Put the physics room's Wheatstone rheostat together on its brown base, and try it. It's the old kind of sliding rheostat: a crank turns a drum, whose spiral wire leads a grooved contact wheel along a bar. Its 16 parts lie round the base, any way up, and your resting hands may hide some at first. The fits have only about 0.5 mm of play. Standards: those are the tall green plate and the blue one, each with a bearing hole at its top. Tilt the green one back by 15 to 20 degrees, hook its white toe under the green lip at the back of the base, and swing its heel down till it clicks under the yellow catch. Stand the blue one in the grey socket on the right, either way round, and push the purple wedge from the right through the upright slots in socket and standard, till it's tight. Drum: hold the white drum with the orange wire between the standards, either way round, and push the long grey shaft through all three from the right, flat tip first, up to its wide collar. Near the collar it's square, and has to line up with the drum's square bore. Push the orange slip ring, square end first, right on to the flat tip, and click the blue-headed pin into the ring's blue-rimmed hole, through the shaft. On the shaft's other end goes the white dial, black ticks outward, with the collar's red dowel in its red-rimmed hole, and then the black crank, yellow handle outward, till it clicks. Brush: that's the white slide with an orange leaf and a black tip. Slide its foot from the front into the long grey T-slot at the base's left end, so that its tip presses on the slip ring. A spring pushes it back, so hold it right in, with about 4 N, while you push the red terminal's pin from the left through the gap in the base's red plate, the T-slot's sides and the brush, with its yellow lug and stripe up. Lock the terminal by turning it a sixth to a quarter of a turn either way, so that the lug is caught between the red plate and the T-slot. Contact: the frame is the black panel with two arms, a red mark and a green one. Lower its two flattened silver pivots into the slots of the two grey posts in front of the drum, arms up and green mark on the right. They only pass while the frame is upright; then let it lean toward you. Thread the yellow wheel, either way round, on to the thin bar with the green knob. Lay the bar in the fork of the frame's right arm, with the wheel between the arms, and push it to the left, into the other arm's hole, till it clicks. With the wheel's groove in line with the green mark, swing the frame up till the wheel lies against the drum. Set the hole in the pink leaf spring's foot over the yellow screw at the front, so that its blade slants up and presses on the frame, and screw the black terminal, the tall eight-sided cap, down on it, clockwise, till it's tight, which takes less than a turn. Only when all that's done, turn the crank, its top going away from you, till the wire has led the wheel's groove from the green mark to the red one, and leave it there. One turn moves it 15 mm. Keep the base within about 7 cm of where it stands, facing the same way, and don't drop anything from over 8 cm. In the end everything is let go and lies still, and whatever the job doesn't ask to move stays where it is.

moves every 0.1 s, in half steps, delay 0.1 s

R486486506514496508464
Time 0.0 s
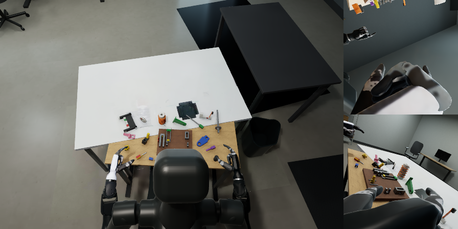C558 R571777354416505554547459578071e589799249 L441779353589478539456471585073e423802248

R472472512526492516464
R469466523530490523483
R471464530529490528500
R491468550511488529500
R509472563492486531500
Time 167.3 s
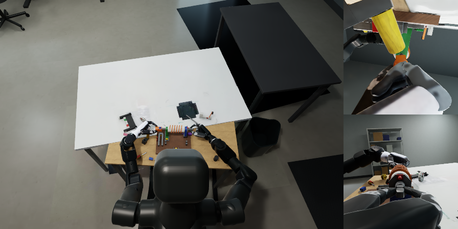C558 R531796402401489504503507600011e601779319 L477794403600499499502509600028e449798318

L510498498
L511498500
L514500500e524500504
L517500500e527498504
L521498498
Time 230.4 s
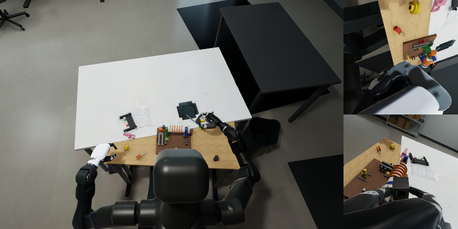C558 R543774404407535493480466592025e604775321 L422771354572568516505471596026e392785271

R520518500465516516490
R521522498466516515490
R521526498466518512490
R521548492474516498490e521498481
R519564485483512486490e526494481
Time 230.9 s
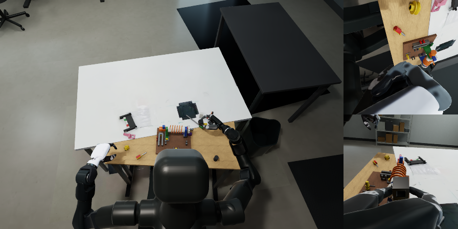C558 R548778405403522498496492600025e605777318 L422771354572568516505471596026e392785271

R522568482485508481490
R517544488491506489490
R498534493497504492490
R486534495500502492490e503496500
R481536493498500493490e504494501
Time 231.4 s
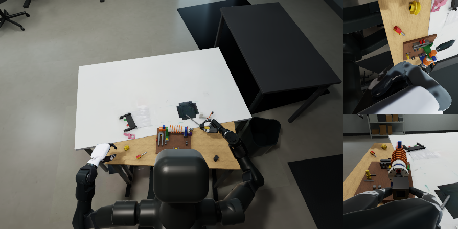C558 R550789403405531502503500600025e608776316 L422771354572568516505471596026e392785271

R484528493497500494490
R490514499
R489506500
R486508500e506488508
R483508500e507484510
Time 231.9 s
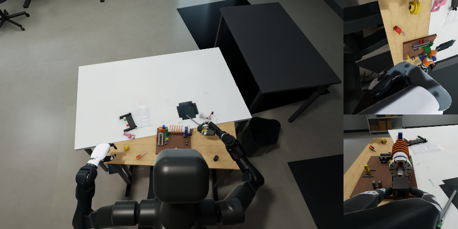C558 R547794401406534502503502600025e608776316 L422771354572568516505471596026e392785271

R484508499
R489504503
R490500502
R493500502e506488508
R496500502e507486507
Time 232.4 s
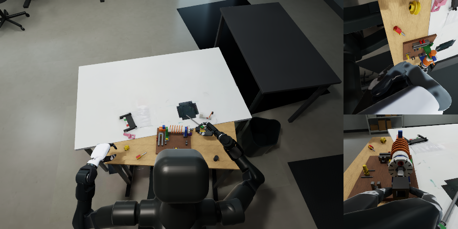C558 R544796401406534502503502600025e609775317 L422771354572568516505471596026e392785271

hold
R503496503
R501496501
hold
hold
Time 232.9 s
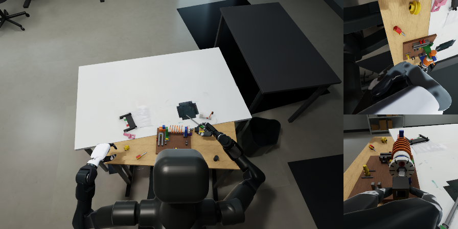C558 R543797401406534501502502600025e609773318 L422771354572568516505471596026e392785271

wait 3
R494496500501500499490
R489490500
R489492500
R494496500e506486508
Re506488506
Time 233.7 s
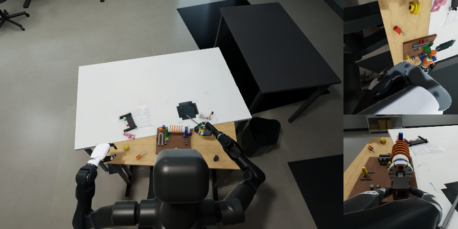C558 R542795402406534503503501600025e609773318 L422771354572568516505471596026e392785271

hold
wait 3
R497504497500498497490
R497506497
R494502497
R493502499e509478511
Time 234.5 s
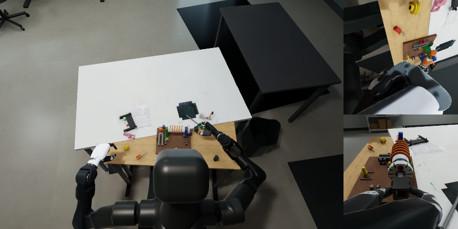C558 R542795401406535502503501600025e610771319 L422771354572568516505471596026e392785271

R490500499e510472515
R493496502
R492492503
R487494502
R486498500e502478516
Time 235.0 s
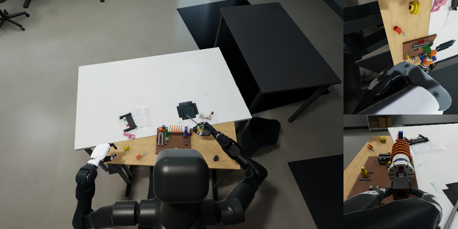C558 R540796401407536502503501600025e611768321 L422771354572568516505471596026e392785271

R483498500e503472520
R483494500
R484494502
R484496502
R483498500e499478518
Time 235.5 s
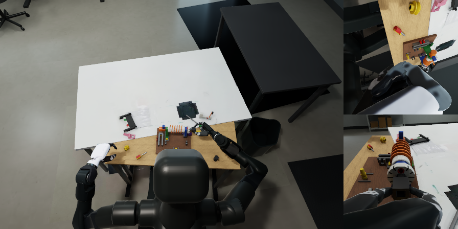C558 R538796401407537502502501600025e611765324 L422771354572568516505471596026e392785271

R482498499e499472521
R483494500
R490494502
R493496502
R494496500
